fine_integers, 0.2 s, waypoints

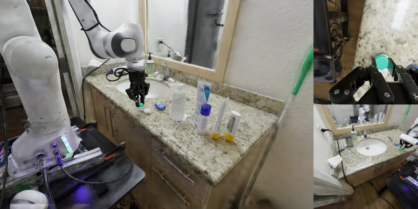R 356 -67 40, 0 -10 -99, 100 6 -1, 29. Camera -94 -581 380, 66 60 -45, 68 -73 2
35558,-6727,3984,21032,22370,-1113,2935

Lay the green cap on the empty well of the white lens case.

36325,-7219,3598,20960,22127,-1262,15
